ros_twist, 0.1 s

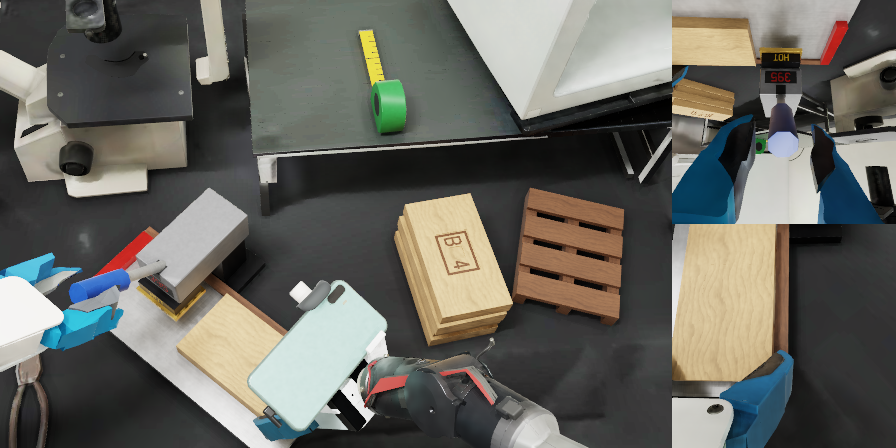R 288 -38 43, 41 40 -82, 69 -72 -1, 97. L 376 166 205, 54 -52 -66, 69 72 1, 40. Camera 3 5 918, 50 -12 -85, -15 -99 6

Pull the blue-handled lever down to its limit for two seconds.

right_twist: {linear: {x: 0.089, y: 0.086, z: 0.009}, angular: {x: 0.03, y: 0.01, z: 0.01}}
right_gripper: {position: 0.075}
left_twist: {linear: {x: 0.000, y: 0.000, z: 0.000}, angular: {x: 0.00, y: 0.00, z: 0.00}}
left_gripper: {position: 0.042}
